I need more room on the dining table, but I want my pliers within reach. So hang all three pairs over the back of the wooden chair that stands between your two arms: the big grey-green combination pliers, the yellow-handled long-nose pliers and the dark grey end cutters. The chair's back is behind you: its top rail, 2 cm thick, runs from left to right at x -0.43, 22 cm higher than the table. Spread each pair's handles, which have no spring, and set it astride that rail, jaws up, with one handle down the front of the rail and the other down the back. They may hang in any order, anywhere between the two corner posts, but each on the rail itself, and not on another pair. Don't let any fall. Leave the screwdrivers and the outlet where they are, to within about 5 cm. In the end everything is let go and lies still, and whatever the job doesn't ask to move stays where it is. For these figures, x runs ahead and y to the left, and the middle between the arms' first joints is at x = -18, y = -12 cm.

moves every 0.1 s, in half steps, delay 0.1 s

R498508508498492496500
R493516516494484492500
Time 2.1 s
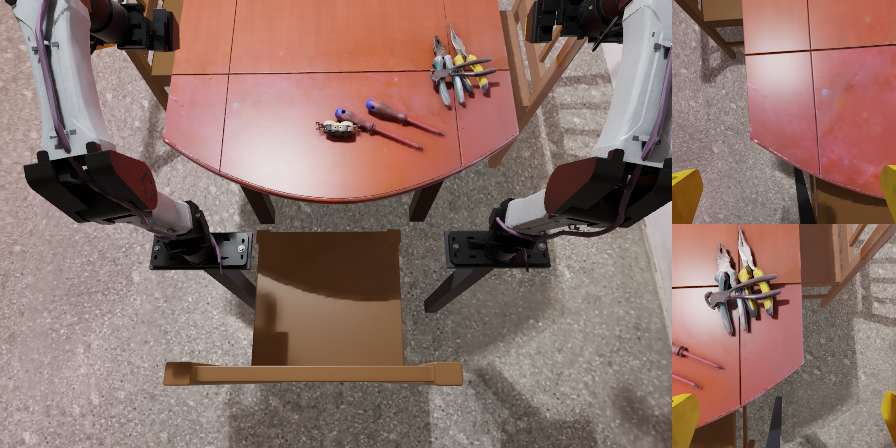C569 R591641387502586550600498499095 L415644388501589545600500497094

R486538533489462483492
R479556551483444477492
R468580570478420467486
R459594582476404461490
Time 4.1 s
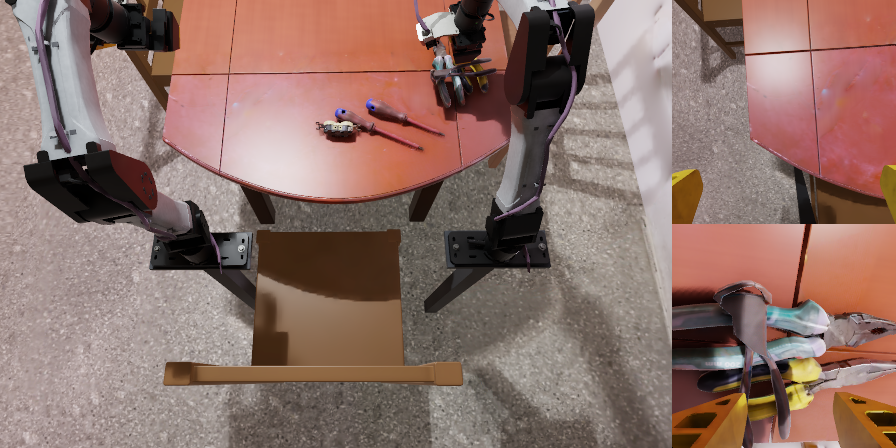C569 R563696427499599514483486598045 L415644388501589545600500497094

R496506494496496500500
R496506494
R498504494
R500504494
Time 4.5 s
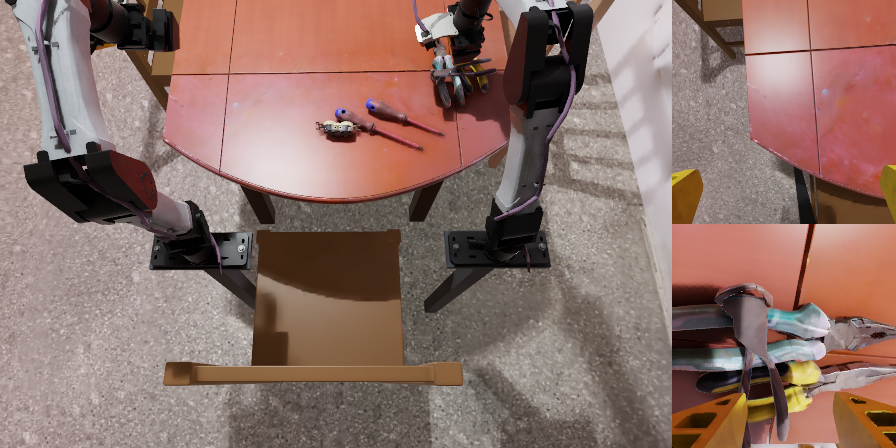C569 R562697427499599513481487597044 L415644388501589545600500497094

R500502496
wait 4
R499512488494500500500
R499522478490500499500
R500546474484500497500
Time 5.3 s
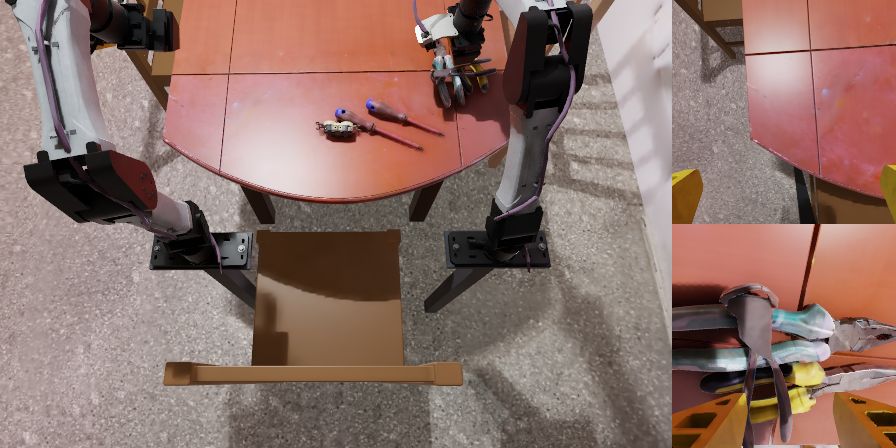C569 R562697426499599512481488597044 L415644388501589545600500497094

R500570472478500497500
R499576478476500497500
R499572484478500497500
R499550488486500497500
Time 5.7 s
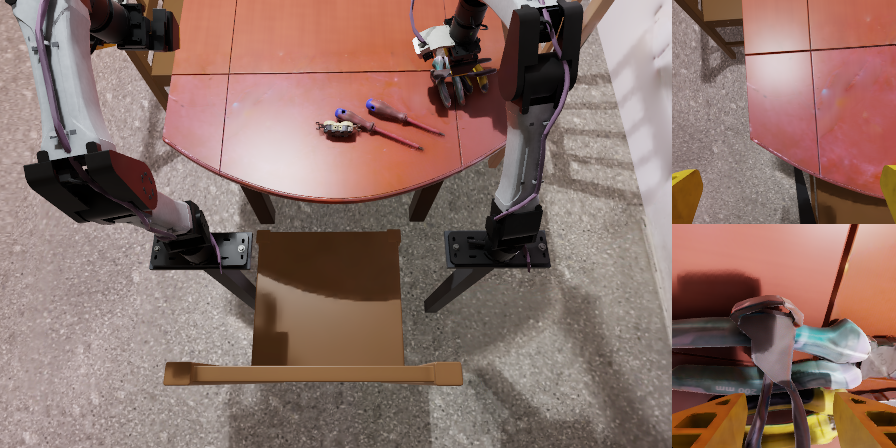C569 R562706424500600503480497598044 L415644388501589545600500497094

R498528494492500500500
R498510496
R498504498
R496504498
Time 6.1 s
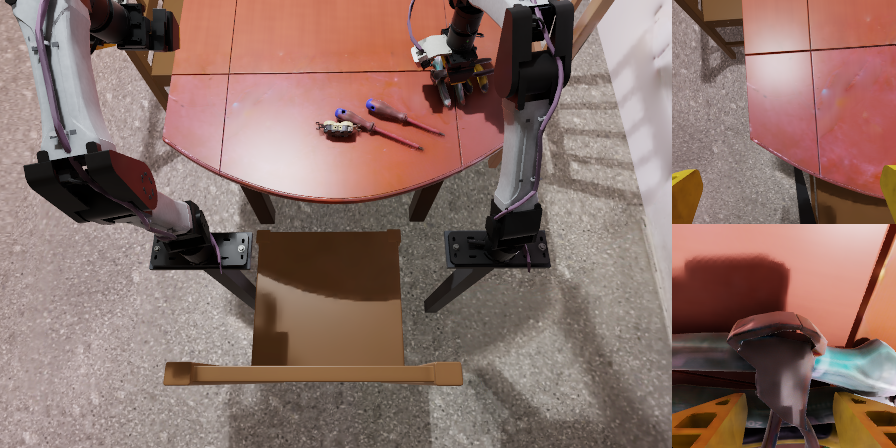C569 R563711423501600498480502598044 L415644388501589545600500497094

R496504498
R498504498
R498504498
R496504498
R496504498
R498502498
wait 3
R500502500500500500460
R500502498500500500460
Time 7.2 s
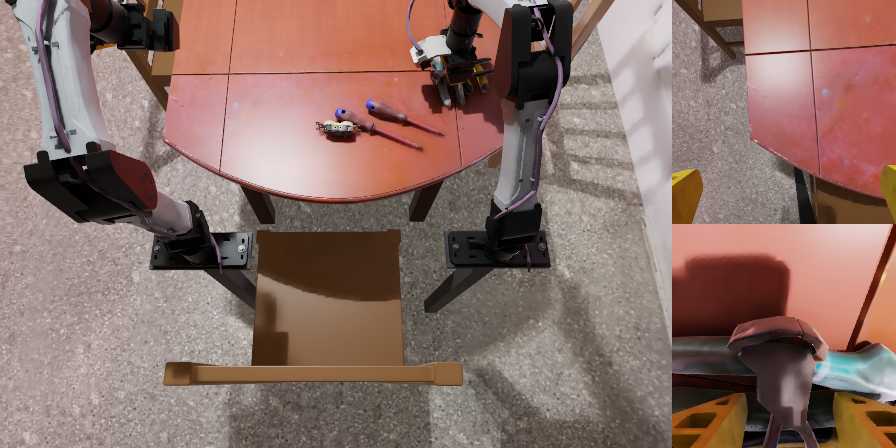C569 R562711423501600498480503598034 L415644388501589545600500497094

R500502500500500500477
R500502500500500500479
R500502498500500500479
R500502498500500500479
R500492500
R500484500504500500490
R492468504508504500490
R484450505512510503490
R453442517518526505490
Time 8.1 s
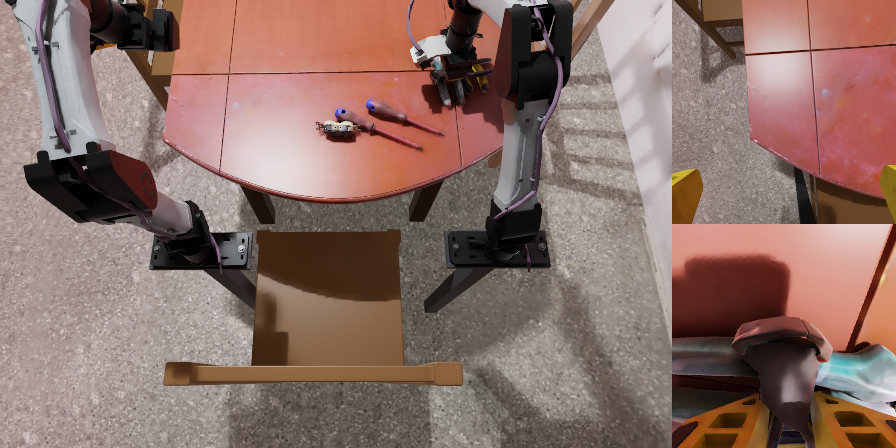C569 R562711423501600498481502598021 L415644388501589545600500497094

R422434528522540507490
R387434544523556509490
R366438556525568513490
R361462554519576515490
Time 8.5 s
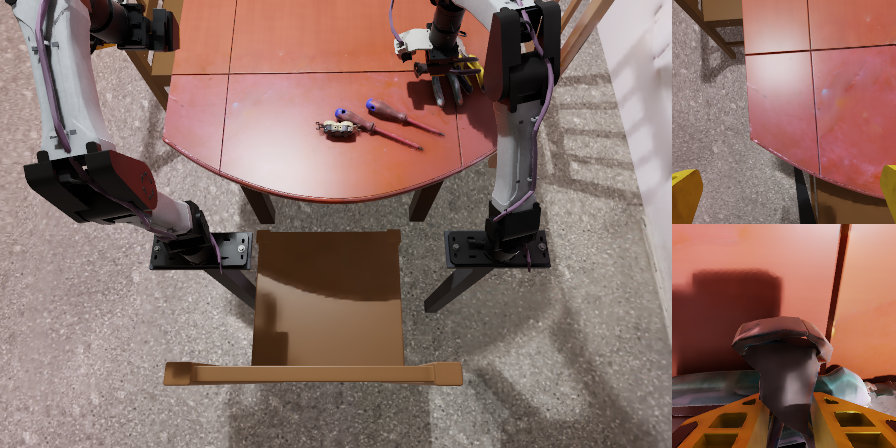C569 R546705428498600507500493600021 L415644388501589545600500497094

R367492540511580517490
R380510531505576516490
R388510528505572516490
R416512525505560512490
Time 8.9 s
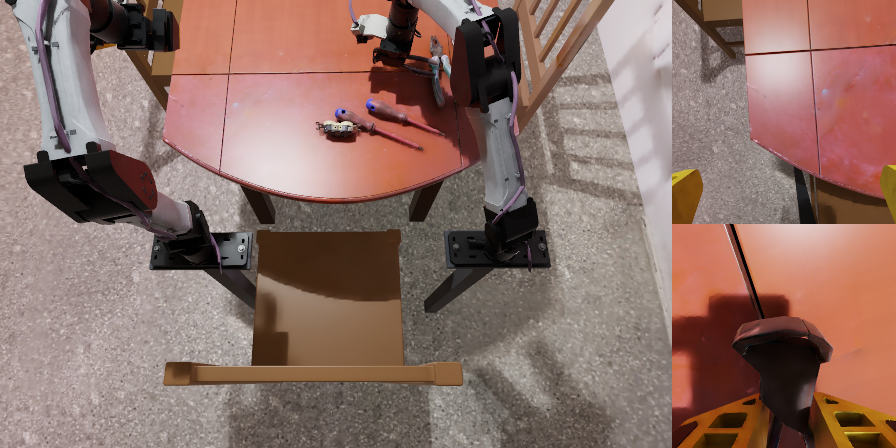C569 R524710432495599511531492595021 L415644388501589545600500497094

R443516523503548510490
R475520519500532504490
R491524518500520502490
R499510516502512500490
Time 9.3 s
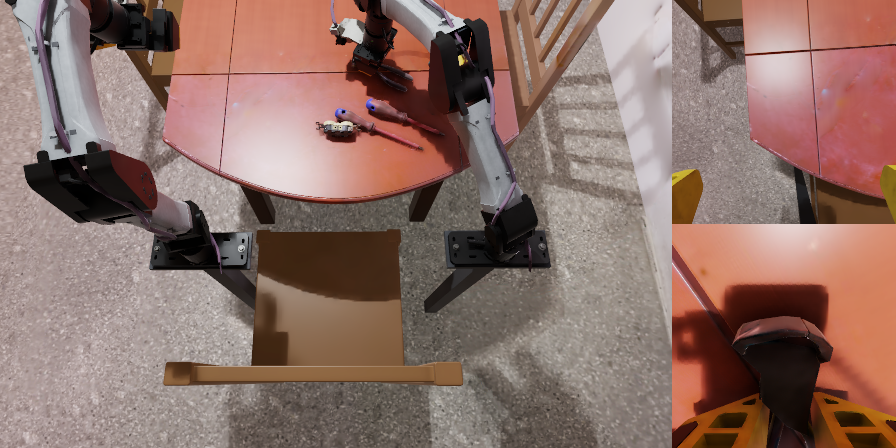C569 R516716433494599510546494589021 L415644388501589545600500497094

R501508512502510500490
R503506512502508500490
R503506512502508500490
R505506512502508500490
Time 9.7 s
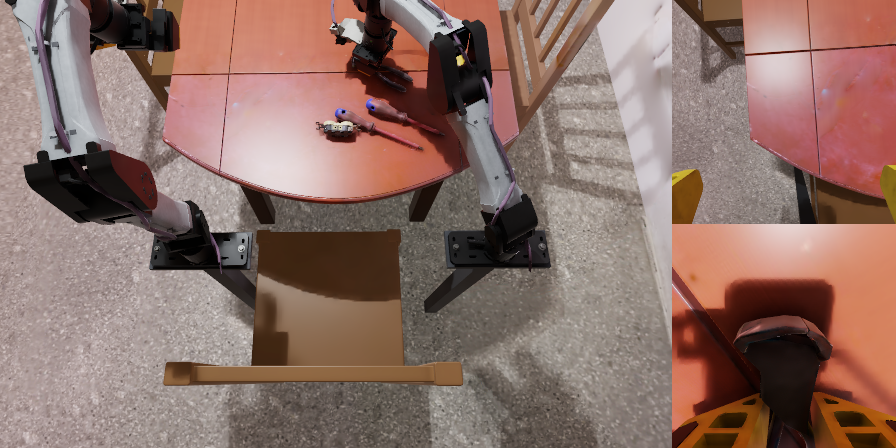C569 R516716433495599510548494588021 L415644388501589545600500497094

R503506512502508500490
R503506512502506500490
R503506512502506500490
R503506510
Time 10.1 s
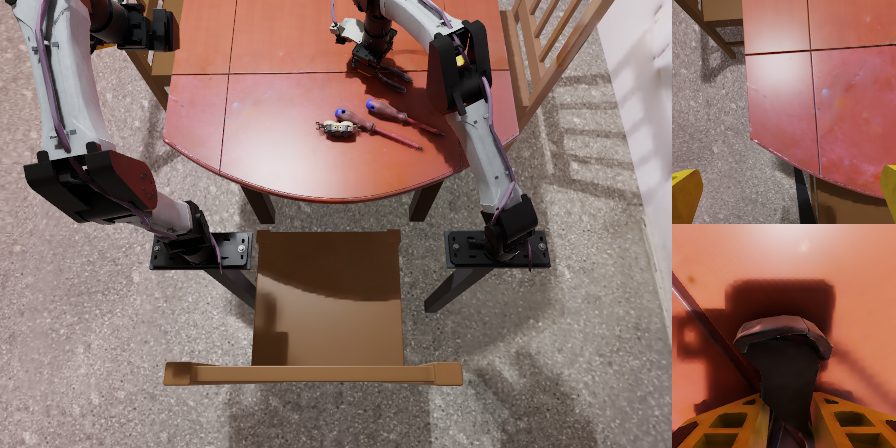C569 R516716433495599509549494587021 L415644388501589545600500497094

R502506508
R502506508
R502506508
R502506506502502500514
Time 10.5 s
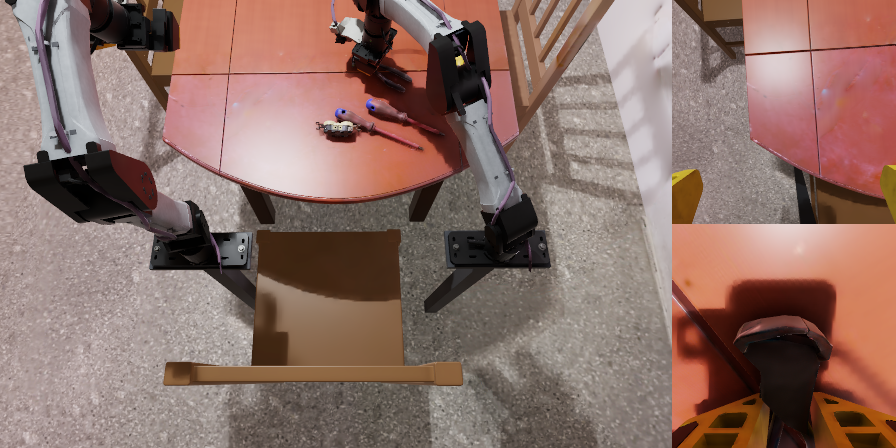C569 R516716433495599510550494586021 L415644388501589545600500497094

R502506506502500500513
R502506506502500500512
R500506498
R500506498
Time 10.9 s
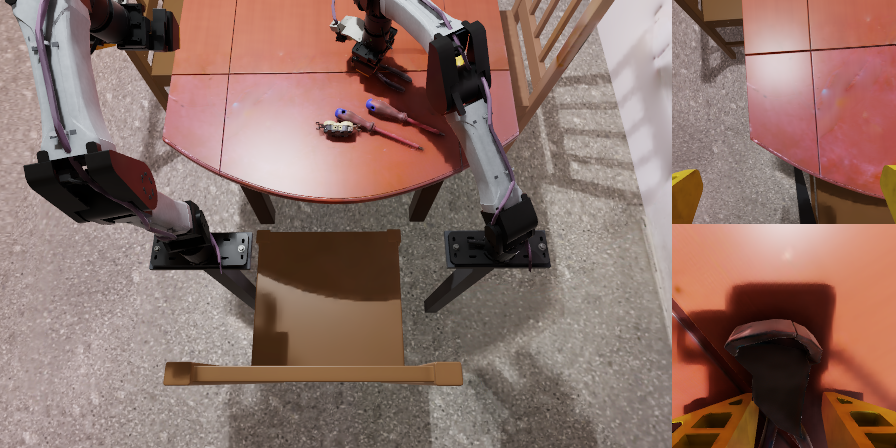C569 R516716434495599511551493586033 L415644388501589545600500497094

R500506498
R500494498
R500484496502498502500
R507462490504498502500
R513440485506498502500
R540432468502500500485
R567424454498500498485
R587418447496500496480
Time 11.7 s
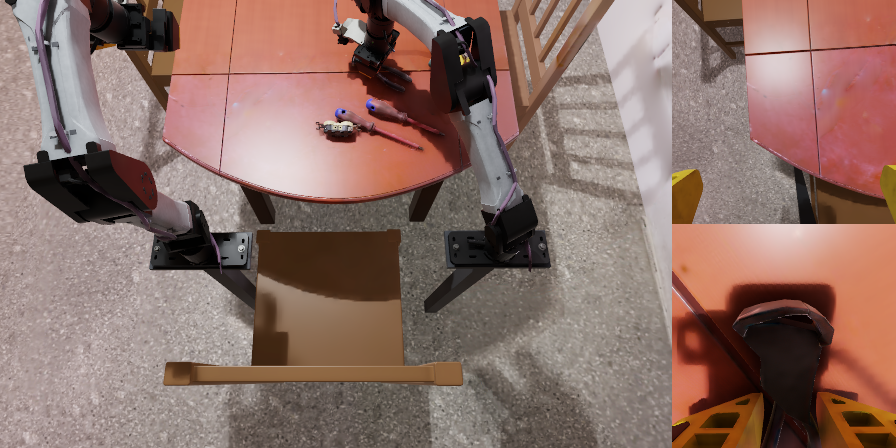C569 R519716431495599509551494586026 L415644388501589545600500497094

R597412448498500498483
R576412460504498500476
R552412471508494502476
R521416491514492505476
